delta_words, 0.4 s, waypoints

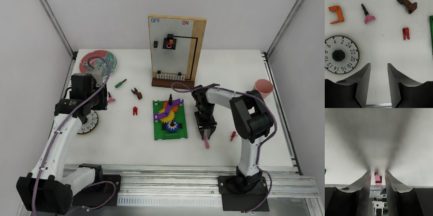R 192 949 390, 2 97 -26, 100 1 10, 26. L -260 760 459, 7 71 70, 99 0 -10, 30. Camera 962, -1 87 50, 100 1 0

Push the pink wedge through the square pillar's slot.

R close 26 L right 0 tipaway 0 open 1
